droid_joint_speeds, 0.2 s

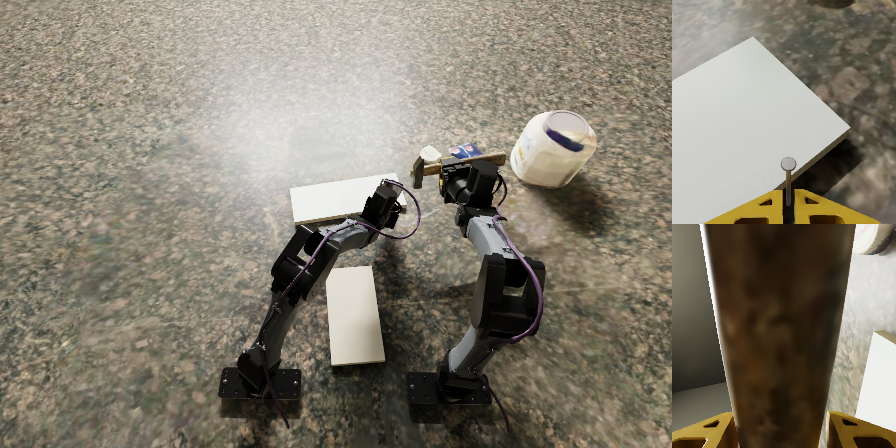R joints -7 101 68 12 -18 82, 527 -244 225, 92 20 -34, -33 -10 -94, 34. L joints -36 131 88 9 -10 -4, 511 -103 79, 76 -34 -55, -43 -90 -5, 1. Camera -127 29 986, 53 2 -85, 3 -100 -1

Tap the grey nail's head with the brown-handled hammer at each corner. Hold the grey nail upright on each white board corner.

[-0.01, -0.34, 0.01, -0.83, 0.03, -0.28, 1.00, -0.01, -0.36, -0.25, -0.35, 0.03, 0.02, 1.00]
